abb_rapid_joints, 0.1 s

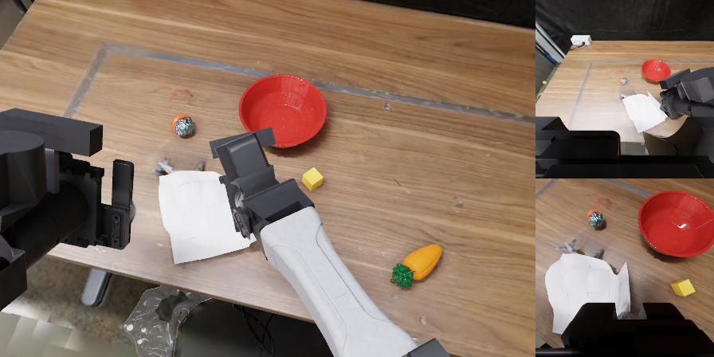R joints 39 136 116 -38 5 9, 436 90 38, 47 26 -84, 48 -88 -1, 7. L joints 1 72 71 -41 0 1, 335 258 219, 74 2 -67, 2 -100 -2, 74. Camera 155 3 751, 45 10 -89, 22 -98 0
T_ROB_R: MoveAbsJ [38.8,135.8,115.9,-38.1,5.1,8.9], vmax, fine, tool0;
T_ROB_R: g_MoveTo 7.2;
T_ROB_L: MoveAbsJ [1.1,71.7,70.6,-41.0,-0.4,0.9], vmax, fine, tool0;
T_ROB_L: g_MoveTo 74.0;

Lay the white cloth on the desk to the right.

T_ROB_R: MoveAbsJ [37.8,126.2,115.3,-42.2,5.2,7.7], vmax, fine, tool0;
T_ROB_R: g_MoveTo 0.0;
